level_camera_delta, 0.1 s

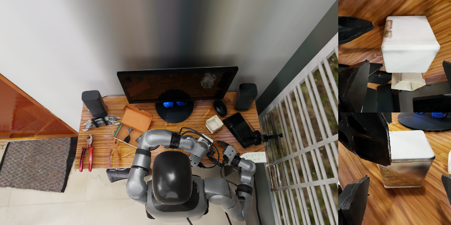R 191 1048 245, -78 31 54, 57 2 82, 80. L 142 1011 255, 23 92 33, -82 0 57, 80. Camera 1092, -2 92 39, 100 2 0

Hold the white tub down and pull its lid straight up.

R484508511503498504500 L505507511502500499500
